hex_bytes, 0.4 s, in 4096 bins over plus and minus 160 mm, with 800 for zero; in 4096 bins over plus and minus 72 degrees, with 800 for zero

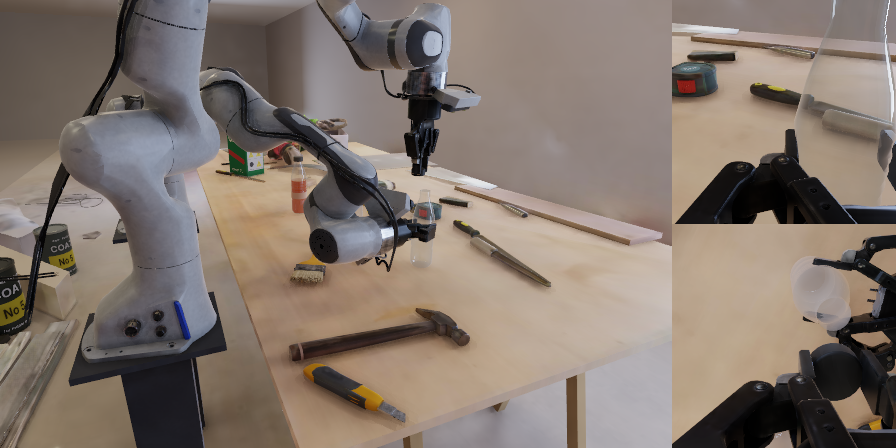R 203 201 960, 0 100 0, -61 0 -79, 32. L 219 341 944, 71 12 69, 70 -2 -71, 53. Camera 450, 0 34 94, 100 0 0

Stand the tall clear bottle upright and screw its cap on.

7FE805808800800800FED7FD7FB7FE8038087FADB7
